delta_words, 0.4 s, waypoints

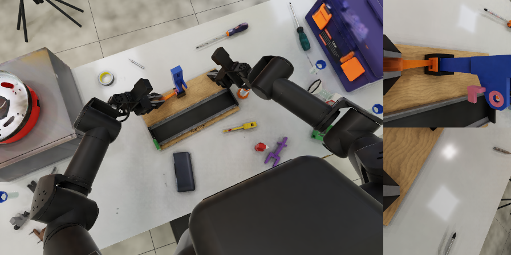R 82 865 390, -56 76 34, 53 0 85, 0. L -130 848 276, 62 71 33, 47 0 -88, 18. Camera 893, 0 98 19, 100 0 0

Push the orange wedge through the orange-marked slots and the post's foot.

R right 2 down 4 near 2 cw 1 L right 10 away 6 tipaway 0 close 18
